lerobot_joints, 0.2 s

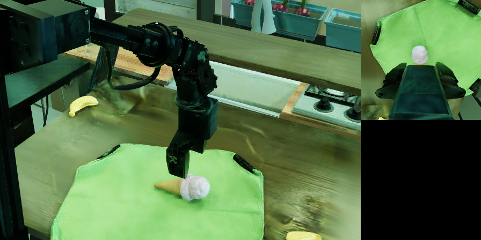R joints -7 6 24 1 58 78, 291 -35 83, 3 0 -100, -100 -7 -3, 54. Camera -200 -296 515, 73 41 -55, 49 -87 0
{"j1.pos": -6.7, "j2.pos": 6.5, "j3.pos": 24.4, "j4.pos": 0.7, "j5.pos": 57.8, "j6.pos": 78.3, "grip.pos": 97}

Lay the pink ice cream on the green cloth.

{"j1.pos": -6.8, "j2.pos": 0.4, "j3.pos": 24.7, "j4.pos": 0.7, "j5.pos": 62.2, "j6.pos": 78.2, "grip.pos": 98}
